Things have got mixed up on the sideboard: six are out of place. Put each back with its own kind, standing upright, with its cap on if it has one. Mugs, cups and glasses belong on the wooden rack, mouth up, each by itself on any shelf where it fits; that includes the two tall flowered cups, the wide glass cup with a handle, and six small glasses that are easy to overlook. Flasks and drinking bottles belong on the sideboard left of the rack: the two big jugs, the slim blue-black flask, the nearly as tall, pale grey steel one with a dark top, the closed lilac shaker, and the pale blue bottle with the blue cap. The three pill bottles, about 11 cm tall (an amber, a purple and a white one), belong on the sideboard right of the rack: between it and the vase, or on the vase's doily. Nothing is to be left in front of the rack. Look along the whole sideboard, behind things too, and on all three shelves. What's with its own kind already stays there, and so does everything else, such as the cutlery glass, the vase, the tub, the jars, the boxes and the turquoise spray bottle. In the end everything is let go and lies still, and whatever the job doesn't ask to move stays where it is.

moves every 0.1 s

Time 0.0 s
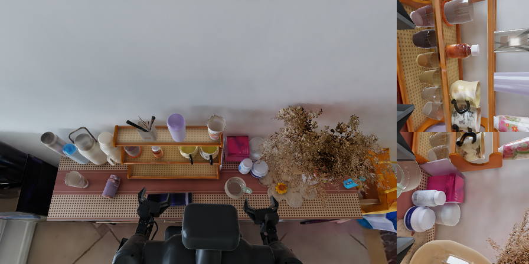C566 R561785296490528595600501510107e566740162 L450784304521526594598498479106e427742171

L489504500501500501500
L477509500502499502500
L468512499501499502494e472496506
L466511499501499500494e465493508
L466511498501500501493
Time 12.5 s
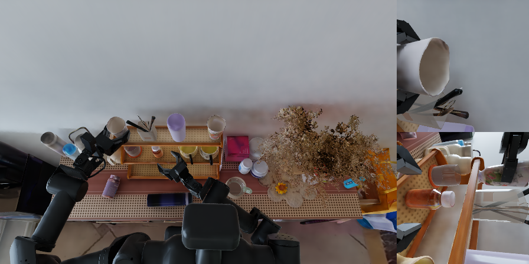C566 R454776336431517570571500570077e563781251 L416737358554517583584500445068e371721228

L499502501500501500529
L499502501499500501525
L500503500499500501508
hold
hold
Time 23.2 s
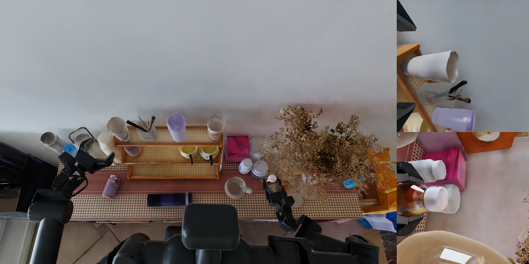C566 R580799317478518596598500522047e631731229 L403734339554518583584500445103e377726207

R525520508500506500490
R520520509499505500490
R512515509500504500490
R508511509501503500490
R505510509
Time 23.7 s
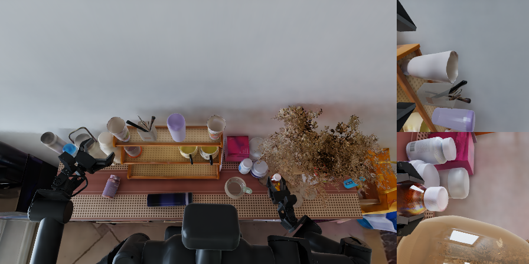C566 R589808321486518597599500514047e628739227 L403734339554518583584500445103e377726207

R505510509500502500490
R503505506
R501505504
R501507504
R501508504
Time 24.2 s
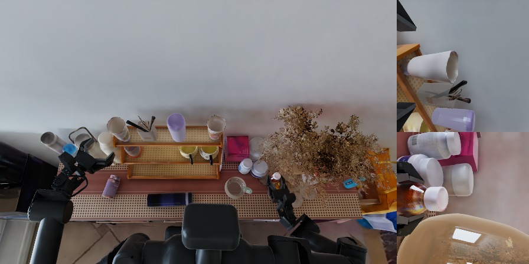C566 R590812323487518597599500513047e626743228 L403734339554518583584500445103e377726207

R501505503
R501505502
R501506502
R501507501
R501506501
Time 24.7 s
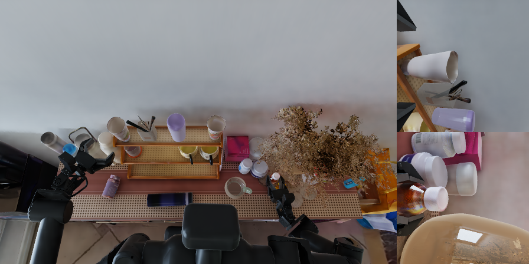C566 R590815323487518597599500513047e625745228 L403734339554518583584500445103e377726207

R501503501501501500526
R500500501501501501526
R500500501500500501523
R501501500500500500507
hold
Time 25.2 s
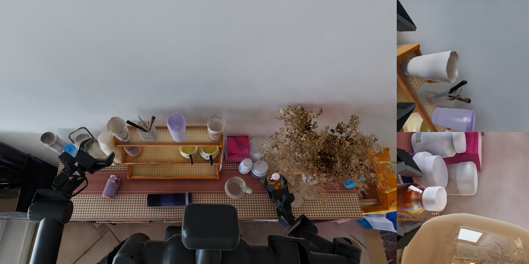C566 R590816324488517598599500512071e624746227 L403734339554518583584500445103e378726207

hold
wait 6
R502498489 L511496497
R504496478 L522492494501501499500
R504496469 L531489491
R503496465498498500500 L532489491501501499500
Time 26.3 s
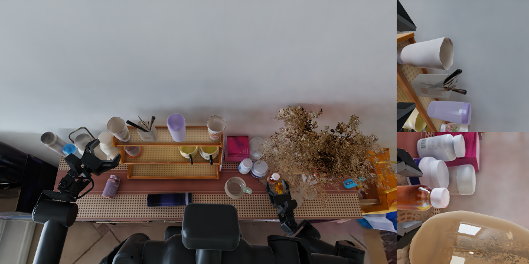C566 R592813315488516598599500513071e626743225 L412730336554516582583500445103e378727205

R499496466498492500500 L534488492
R495496467498487499500 L533488494501502500500
R493499476498484498493 L534488497502502500500
R491501483497482499493 L535489501
R491500490498482499487 L536490505501502499500
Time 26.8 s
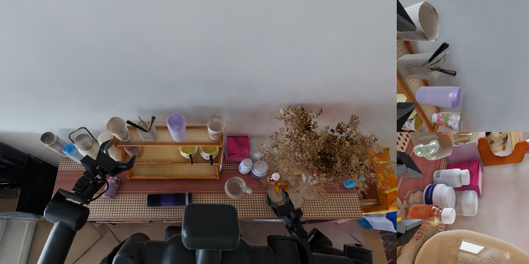C566 R586812303462520590592501539064e629736225 L428725334556514582583500444103e378726206

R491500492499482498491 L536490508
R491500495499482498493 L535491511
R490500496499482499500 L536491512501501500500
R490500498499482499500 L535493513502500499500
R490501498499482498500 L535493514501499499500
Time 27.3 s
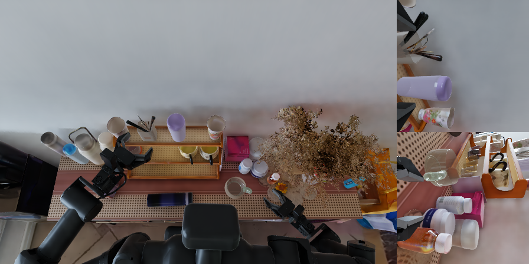C566 R580812299433523571573501568056e630735227 L445720340554512583584500445103e373723220

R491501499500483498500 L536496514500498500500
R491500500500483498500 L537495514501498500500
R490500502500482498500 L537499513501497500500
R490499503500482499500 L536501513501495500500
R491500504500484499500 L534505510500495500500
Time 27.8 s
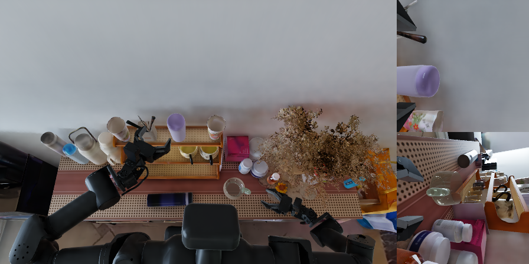C566 R574813298415525547549501587056e629736230 L459718347547509588588500453103e370714240

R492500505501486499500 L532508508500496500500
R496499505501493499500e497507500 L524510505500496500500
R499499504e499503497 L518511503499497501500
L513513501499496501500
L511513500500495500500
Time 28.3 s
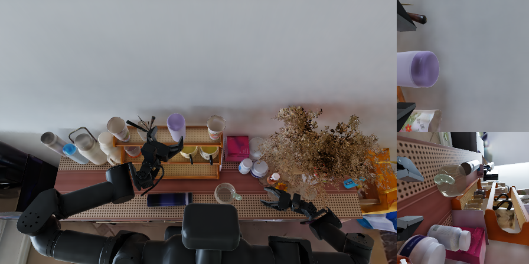C566 R573813299411526537538500592056e628738231 L469721349538508592592500462103e373707258

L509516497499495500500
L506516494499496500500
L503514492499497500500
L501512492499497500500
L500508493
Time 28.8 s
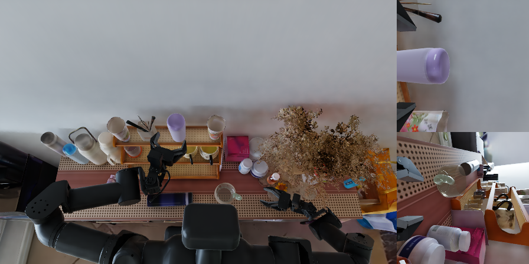C566 R572813299411526537538500592056e628738231 L471727346530508595595500470103e375707265

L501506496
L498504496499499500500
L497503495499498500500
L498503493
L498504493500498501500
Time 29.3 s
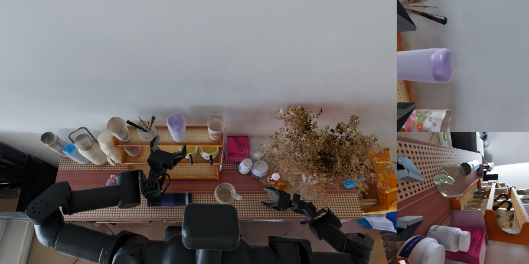C566 R572813299411526537538500592056e628738231 L470729344528508596596500472103e375707265

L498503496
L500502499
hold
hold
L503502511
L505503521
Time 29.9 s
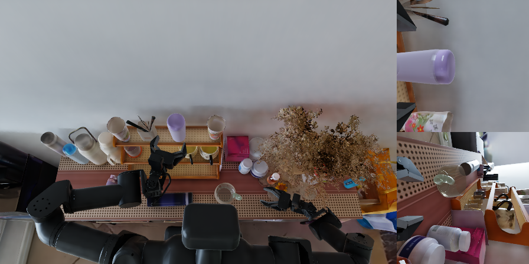C566 R572813299411526537538500592056e628738231 L470730346527509596596500473103e376707267

L506502526
L507502527
L507502525
L507502523
L504501513
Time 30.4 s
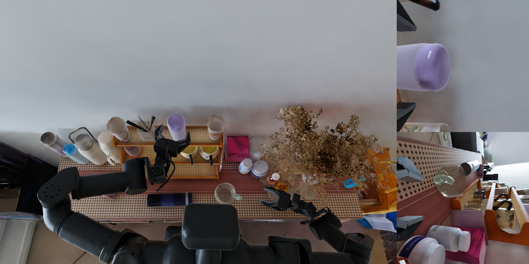C566 R572813299411526537538500592056e628738231 L474731358527509596596500473103e381704277

L503501510
L503501512
L502500509
L501500503500501500460
L501500501500501500460
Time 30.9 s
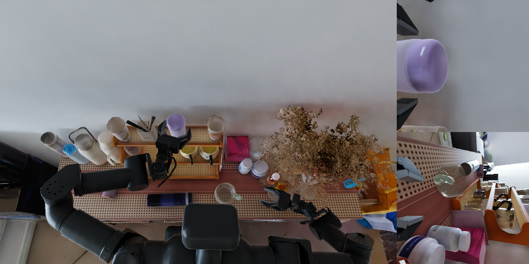C566 R572813299411526537538500592056e628738231 L475731361528509596596500472085e383704279

L499500501500499500460
L499500501500499500460
L500500500500500500460
L500500500500500500460
L500500500500500500460
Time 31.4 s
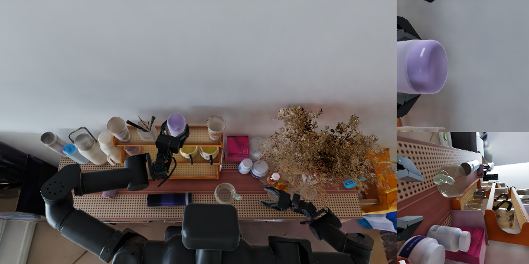C566 R572813299411526537538500592056e628738231 L475731361528509596596500472073e383704279

L500495500
L500490500
L501484497
L502482494501502500490
L501487496
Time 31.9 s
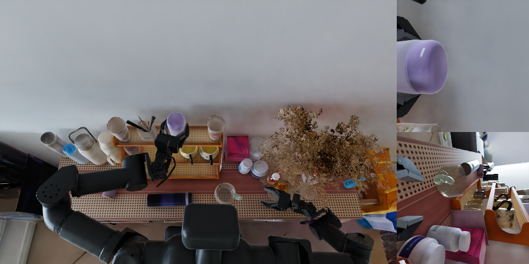C566 R572813299411526537538500592056e628738231 L475727360529510595596500471073e382702277

L500493499
L501497500
L501498499
L501498499
L501498500
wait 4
R493500495501501501500 L499490490500505500490
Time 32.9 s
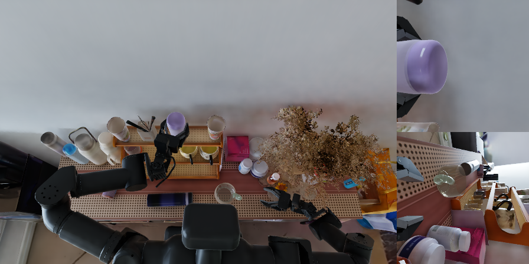C566 R572813299411526537538500592056e628738231 L475725359531509595595501469073e381703274

R486501489501503503500 L498481480500509500490
R484501487500502503500 L489480473500512499490
R486502488500502503500 L484484471501515499490
R488500491501502502500 L475491473500513499490
R489501491500501502500 L471496475500511499490
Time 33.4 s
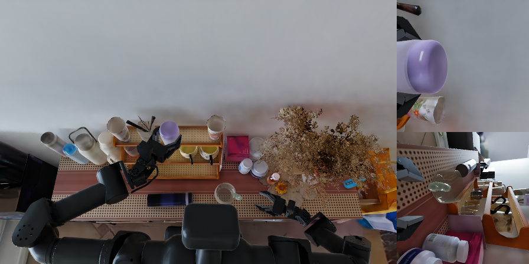C566 R565814294412522541542500591056e628740229 L470720345554511583584501445073e371710249

R490500492500501502500 L468499477501508498490
R490501492501502502500 L467501479501506498490
R489501492 L467505482500503499490
R489501492500501502500 L466507484499501500490
R490500492501502502500 L467510485
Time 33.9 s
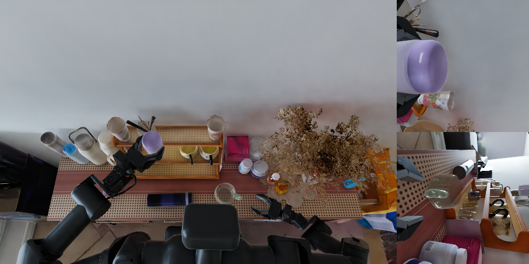C566 R561814291412520544544500590056e627741228 L456722336563510577578501437073e372723223

R490500492501502503500 L465511487
R493500495 L465515490500497499490
R497501498 L465516491500495499490
L467518492499495498490
L467518493499494498490
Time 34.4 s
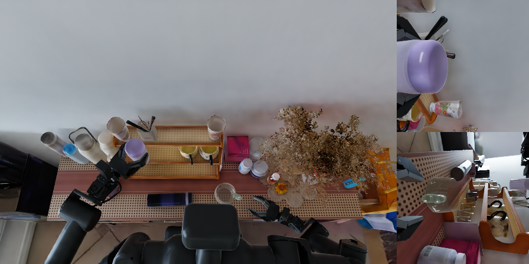C566 R558814289412517545546500589056e626742227 L437729332559509581581501441073e380730205

L467519494499493499490
L467520494499493499490
L468520494499492499490
L468520494499491499490
L469520494500491499490
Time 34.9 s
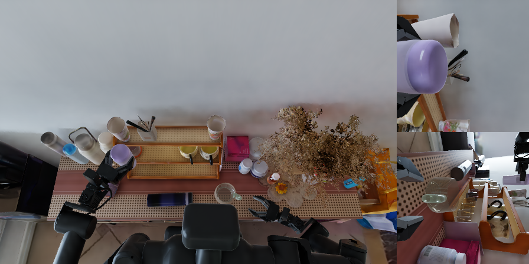C566 R558814289412517545546500589056e626742227 L422736330548509587588501452073e385732196

L469521494500491499490
L470521494499491499490
L470521494499490499490
L469521494499490499490
L469521494499490499490
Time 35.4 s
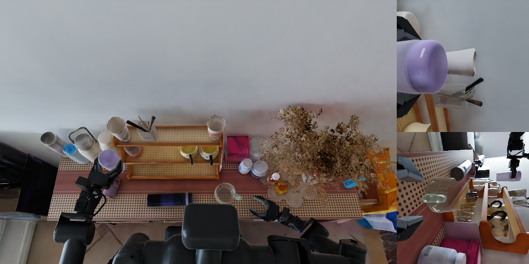C566 R558814289412517545546500589056e626742227 L406746328533509594594501467073e391735190

L469520494500489499490
L469520495500489499490
L469520495500489499490
L470520495500489499490
L470521496500489499490
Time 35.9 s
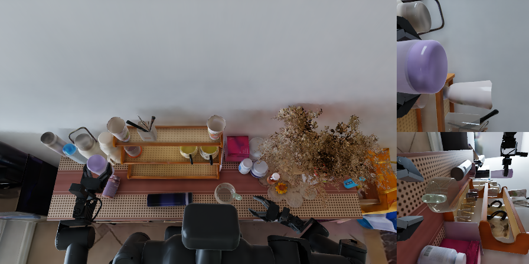C566 R558814289412517545546500589056e626742227 L388757326512509599599501488073e396740188

L470520497500490499490
L471520499500490499490
L471521500500489499490
L472521500501489499490
L472521501501489499490
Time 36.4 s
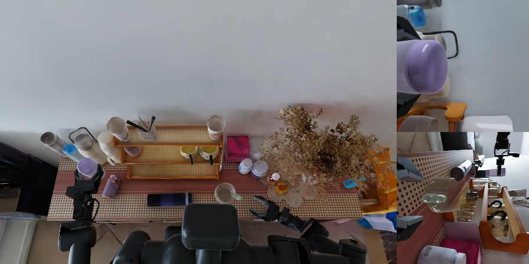C566 R558814289412517545546500589056e626742227 L373768326492509599600500508073e399746190

L471522502500490499490
L472521503500490500490
L472521503501489500490e506521513
L473522504501489499490e507521515
L472522504501489499490
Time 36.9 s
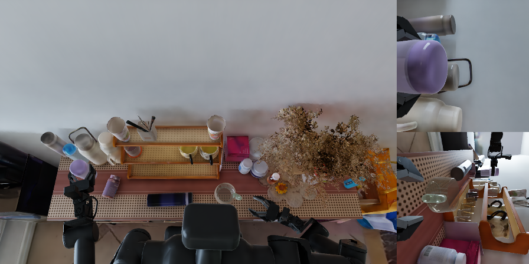C566 R558814289412517545546500589056e626742227 L357779328473509596596501527073e401755196

L473521504501490499490
L473522504501490499490
L473523504500490500490
L477521504500491500490
L480518504501492499490
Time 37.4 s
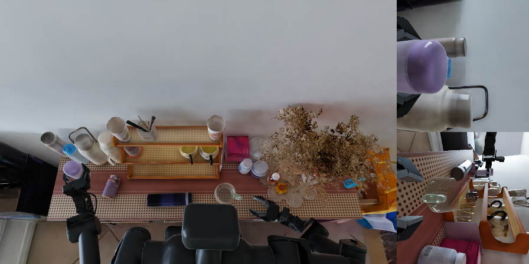C566 R558814289412517545546500589056e626742227 L344790330456509589590501544073e403763205

L486514504501494499490
L490512503501496499490
L492511503501497500490
L493512502500497500490
L497507502
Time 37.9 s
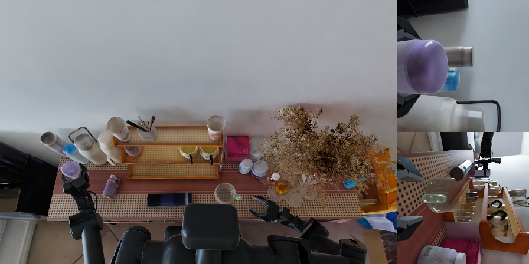C566 R558814289412517545546500589056e626742227 L338796331450509586587501550073e404767211

L498506502
L498508501
L499509501500499499490
L500505501
L501505501
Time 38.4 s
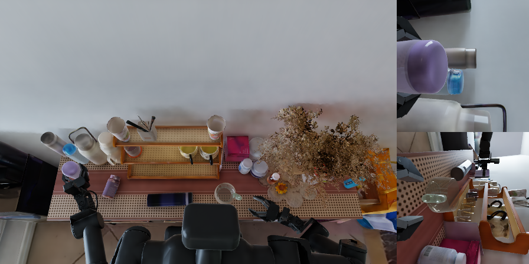C566 R558814289412517545546500589056e626742227 L337799331449509585586500551073e405768213

L501508501
L502509501
L502507501
L502504500500500500527
L502502501500500500527
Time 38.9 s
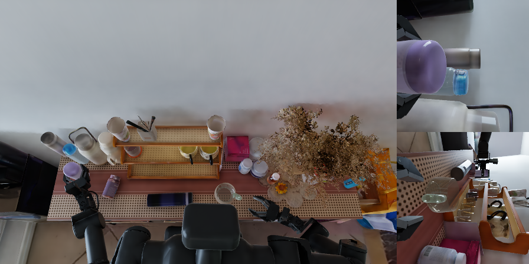C566 R558814289412517545546500589056e626742227 L337802331448509585586500552083e405769214

L502501501501500500524
L502501500500501500508
L502502500
L501502500
hold
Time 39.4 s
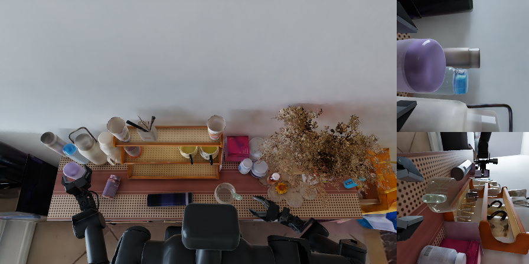C566 R558814289412517545546500589056e626742227 L337802331449509585586500551100e405769214

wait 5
R490502506 L506499490
R479504511500498500500 L513498481
R471502515 L517500473498501499500
R469502517 L518500471496502499500
R474501513 L518502472491505498500
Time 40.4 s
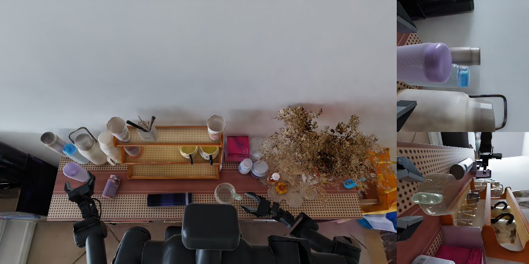C566 R547817294412518544544500590056e624747229 L344801322452513587588501548100e407764203

R480500510 L519504475486508497500
R490500506500500500460 L517502481485510497492
R496498503500500500460 L516501485485511497492
R500499501500500500460 L515501487484511497489
R500499501500500500475 L516501488484511498494
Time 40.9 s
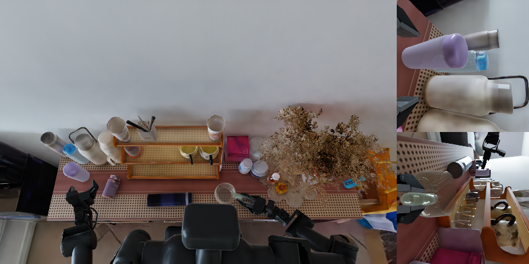C566 R544817296412518544544500590020e623749229 L352803314467536587594505533091e400750192

R500499501500500500481 L517500490485511498500
R500499501500500500481 L518501490485511498500
R500499500500500500481 L518500490485511498500
R500500500 L519500490485511498500
R500494500 L519501490485511498500
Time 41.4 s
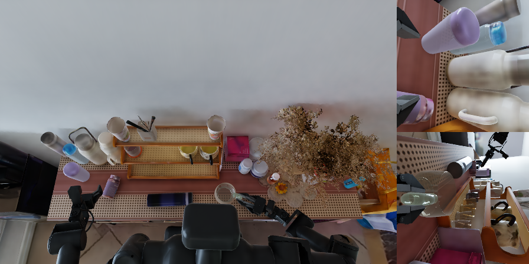C566 R544817296412518544544500590020e623749230 L361804308486560579599507512088e391735190

R500487500 L519501490485511498500
R494481499 L517501490485510499500
R488478498 L516501491487509499500
R490485498 L514502493489508499500
R496494499 L512503494490507499500
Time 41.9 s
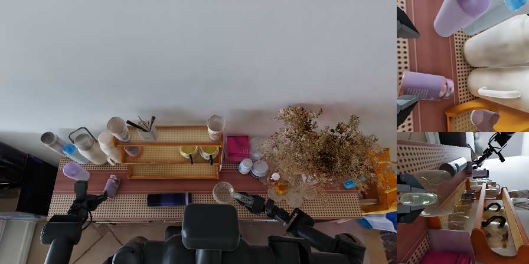C566 R541810296412518544545501590020e626744230 L371806303501579561600505493088e384724195

L511502494491507499500
L511502494491507500500
L506501496494504500500
L506500498496503500500
L506502496495504500500
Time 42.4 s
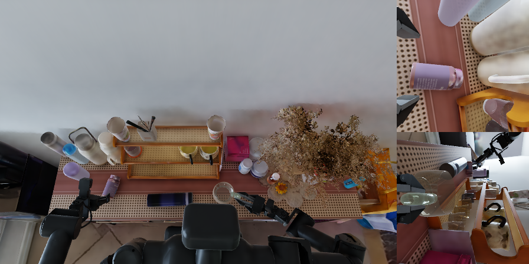C566 R541810296412518544545501590020e626744230 L375807300506586551599503484088e380720199

L508502497494505499500
L504501498496502500500
L503500498497502500500
L505501497496503500500
L506501497495504500500
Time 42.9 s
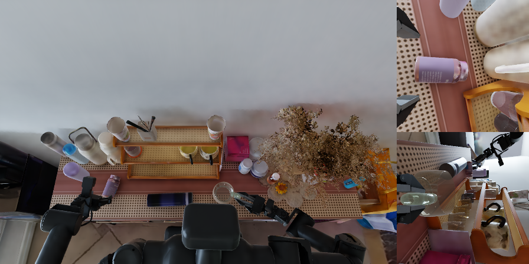C566 R541810296412518544544500590020e626744230 L377808298509589544598501479088e378718202

L505501498497503500500
L502500500
hold
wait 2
R491491499
R482483499
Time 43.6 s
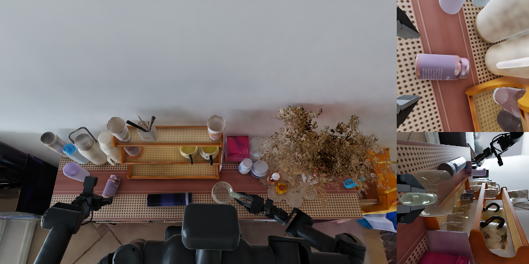C566 R540809296412518544545501589020e626743230 L379808298510590541597500477088e378718203

R475478499
R473478500
R472478500501501500490
R472479501
R471479501
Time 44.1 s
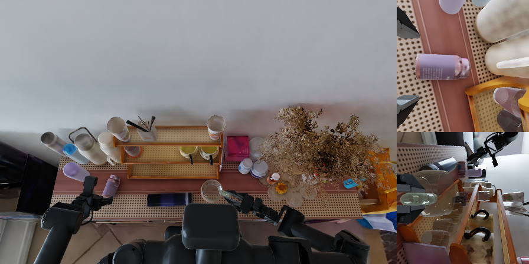C566 R526799297413518545546500589020e627741231 L379808298510590541597500477088e378718203

R471479502
R470479502501501501490
R470479502
R469479502
R470478503500501500490
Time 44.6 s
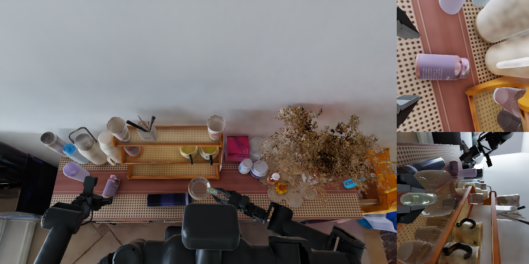C566 R510789298414518547548500588020e625745233 L379808298510590541597500477088e378718203

R470478504e490517501
R469478503501501501490e487521501
R470479504
R470479505500501501490
R470479508500502501490
